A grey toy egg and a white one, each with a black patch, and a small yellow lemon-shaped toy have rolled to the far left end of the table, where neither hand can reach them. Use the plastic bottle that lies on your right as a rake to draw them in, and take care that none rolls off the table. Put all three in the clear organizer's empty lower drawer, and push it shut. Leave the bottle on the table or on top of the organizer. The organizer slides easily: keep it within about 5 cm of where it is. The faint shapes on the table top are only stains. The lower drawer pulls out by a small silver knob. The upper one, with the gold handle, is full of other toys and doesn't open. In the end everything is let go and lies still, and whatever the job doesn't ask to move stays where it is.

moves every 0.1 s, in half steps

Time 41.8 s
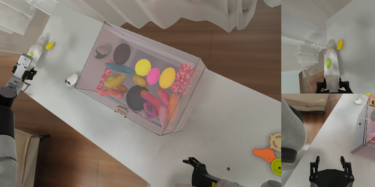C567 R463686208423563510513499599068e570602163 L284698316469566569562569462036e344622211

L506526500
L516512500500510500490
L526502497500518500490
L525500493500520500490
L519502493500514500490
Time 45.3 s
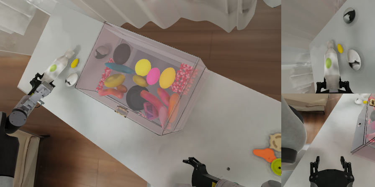C567 R463686208423563510513499599068e570602163 L316694299495566575545569443036e336624178

L498458501
L498486501
hold
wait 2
L483498505502486491490e505508505
L443502513505456470490e523528519
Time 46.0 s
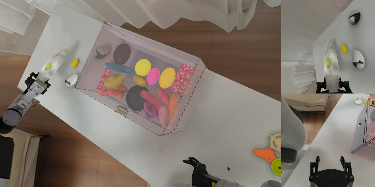C567 R463686208423563510513499599068e570602163 L313691300493566575553566447036e336624178

L417516513506424443490e547548539
L435542511506410418490e564558556
L488564509506416403490e571554566
L538568513505434408490e566542563
L549546514504460435490e545524544
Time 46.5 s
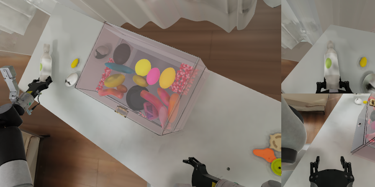C567 R463686208423563510513499599068e570602163 L307703301493571570600507503036e350634189

L526516512501484473490e520510522
L503500505501496496490
hold
hold
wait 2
L500510500
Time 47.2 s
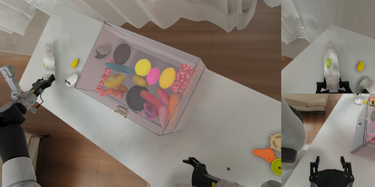C567 R463686208423563510513499599068e570602163 L309705302495571570600500507036e352636192

L500520500
L502522499
L501516502
L501508502499500498534
L501506498498500499534
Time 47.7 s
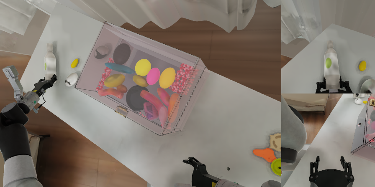C567 R463686208423563510513499599068e570602163 L308708303495571571600500507039e352635194

L501504498498500501529
L502500499500502500510
hold
hold
hold
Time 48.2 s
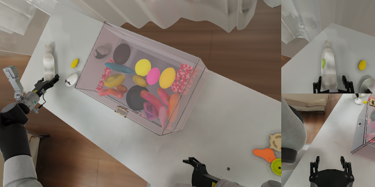C567 R463686208423563510513499599068e570602163 L309708302496571570600500507068e352635193

hold
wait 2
L501476496
L499450490
L504428484502502501500
L513422478502506501500
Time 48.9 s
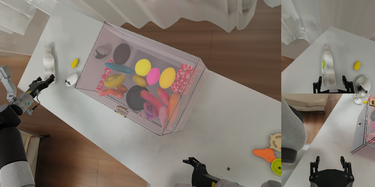C567 R463686208423563510513499599068e570602163 L310698300497571570600499505068e351636187

L534432473504514501500
L548440471506520500500
L543462474506518498500
L528474482504512499500
L514488490
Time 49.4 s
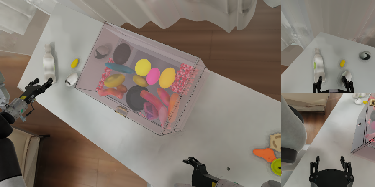C567 R463686208423563510513499599068e570602163 L319687295507568573600498492068e350635176

L503494497
hold
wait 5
L519514493499504504500e504502491
L569550472497516511500e516506465
L645592438492530517500e529508430
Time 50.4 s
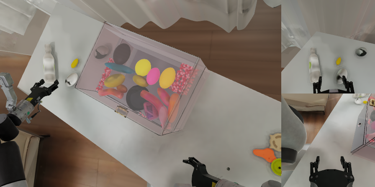C567 R463686208423563510513499599068e570602163 L329692291508569572599505484068e352635171

L716612402493540514500e544504400
L772596371500544506500e554494381
L677554409499526498500e536492423
L685522400504524491500e535482421
L731484386513526486500e547466401
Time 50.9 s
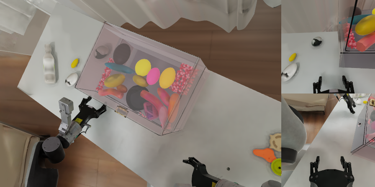C567 R463686208423563510513499599068e570602163 L374706271523568570591510460068e361634151

L762464362512522474500e556456390
L691440399512510476500e544456414
L612452438506504484500e528468447
L545478474502500493500e511486479
L509496494
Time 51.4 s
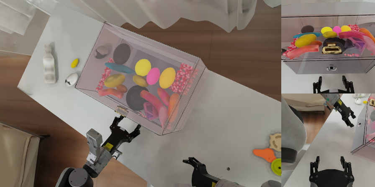C567 R463686208423563510513499599068e570602163 L416696250540557572587500451068e370626133

hold
hold
hold
L504508507500502500492
L508516516500502500492
L510518524502502499494
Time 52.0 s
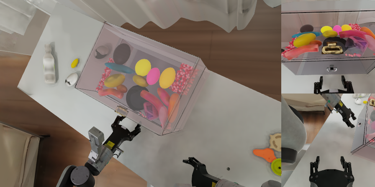C567 R463686208423563510513499599068e570602163 L416698251540557571587500451062e370627135

L510518522
L512510524
L515502527
L514498523
L507498513500500500460
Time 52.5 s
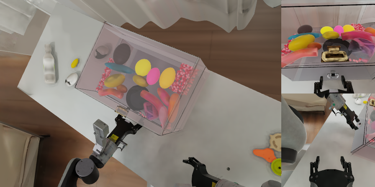C567 R463686208423563510513499599068e570602163 L419700257540557572587500451055e372632139

L503500505500500500460
L502500501500500500460
L499500504500500500461
L499500504500500500461
L499498502500500500461
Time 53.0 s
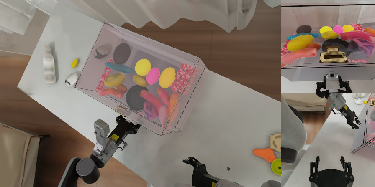C567 R463686208423563510513499599068e570602163 L419700257541557571587500450040e372632139

L495500497
L492500492
L487500483
L484500477
L481500474
L481500474
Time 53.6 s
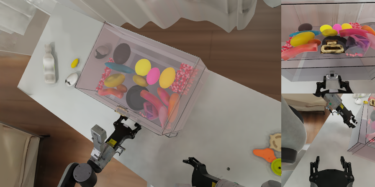C567 R463686208423563510513499599068e570602163 L417700252541557571587500450040e370629136

L481500474
L481500474
L485500481
L485500481
L484500477
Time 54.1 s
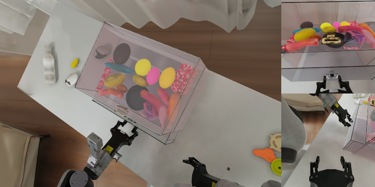C567 R463686208423563510513499599068e570602163 L414700246541557571587500450040e368625132

L481500474
L481500474
L481500476
L481500476
L485500481
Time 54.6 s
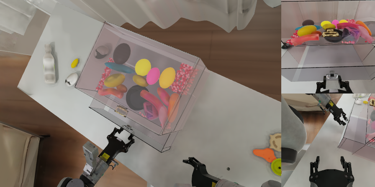C567 R463686208423563510513499599068e570602163 L410700240541557571587500450040e367620128

L485500481
L482498478
L481498474
L481500476
L481500476
